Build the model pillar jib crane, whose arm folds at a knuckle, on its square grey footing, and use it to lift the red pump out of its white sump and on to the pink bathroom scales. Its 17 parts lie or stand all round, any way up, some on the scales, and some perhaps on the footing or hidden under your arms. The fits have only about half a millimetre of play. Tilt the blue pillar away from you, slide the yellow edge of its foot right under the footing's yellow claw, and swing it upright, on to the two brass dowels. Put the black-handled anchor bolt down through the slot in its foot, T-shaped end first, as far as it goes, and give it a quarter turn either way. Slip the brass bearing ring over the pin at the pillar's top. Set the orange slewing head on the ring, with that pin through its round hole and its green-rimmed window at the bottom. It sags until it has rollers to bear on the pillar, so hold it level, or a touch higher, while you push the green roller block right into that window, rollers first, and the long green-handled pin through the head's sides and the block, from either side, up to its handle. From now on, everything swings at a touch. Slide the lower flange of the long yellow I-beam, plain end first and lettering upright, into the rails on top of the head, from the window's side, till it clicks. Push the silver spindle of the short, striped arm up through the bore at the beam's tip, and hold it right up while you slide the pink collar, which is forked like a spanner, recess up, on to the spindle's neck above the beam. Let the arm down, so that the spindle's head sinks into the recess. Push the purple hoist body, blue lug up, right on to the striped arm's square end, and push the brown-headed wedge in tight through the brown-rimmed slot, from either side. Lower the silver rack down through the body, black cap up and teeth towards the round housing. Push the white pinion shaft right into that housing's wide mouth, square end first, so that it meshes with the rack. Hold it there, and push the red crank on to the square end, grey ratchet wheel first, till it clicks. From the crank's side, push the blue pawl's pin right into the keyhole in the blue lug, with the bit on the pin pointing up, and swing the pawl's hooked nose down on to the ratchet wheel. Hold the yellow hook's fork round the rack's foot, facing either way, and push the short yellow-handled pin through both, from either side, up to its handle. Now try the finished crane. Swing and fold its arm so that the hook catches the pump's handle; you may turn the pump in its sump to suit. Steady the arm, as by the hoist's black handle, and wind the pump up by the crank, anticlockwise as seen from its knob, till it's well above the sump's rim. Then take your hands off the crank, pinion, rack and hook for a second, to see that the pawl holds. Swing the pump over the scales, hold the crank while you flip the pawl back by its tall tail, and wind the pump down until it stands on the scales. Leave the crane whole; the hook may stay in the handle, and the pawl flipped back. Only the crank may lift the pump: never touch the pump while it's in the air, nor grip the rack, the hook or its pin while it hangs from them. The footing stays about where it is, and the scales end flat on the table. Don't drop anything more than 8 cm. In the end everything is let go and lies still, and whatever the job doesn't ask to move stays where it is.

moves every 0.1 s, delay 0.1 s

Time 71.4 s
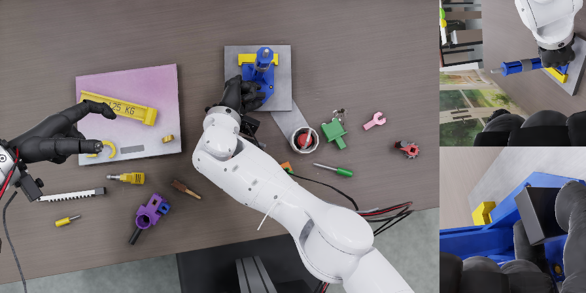C586 R524781302552586502502501400024e553710219 L451695265599507487504574567074e402672165

hold
R495491499
R489481499
R482476491500493500500
R479478481500486500500
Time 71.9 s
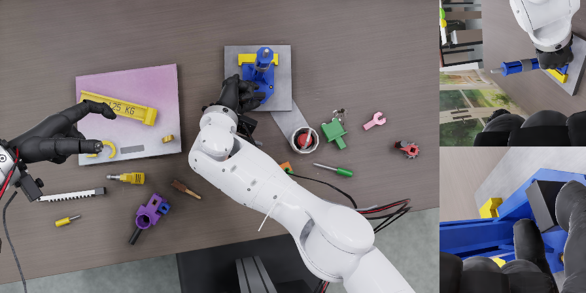C586 R521777301552585502503500400024e555711219 L451695265599507487504574567074e402672165

R481488475500482500508
R484493473500481500508
R485496474499480500511
R485497475499480500509
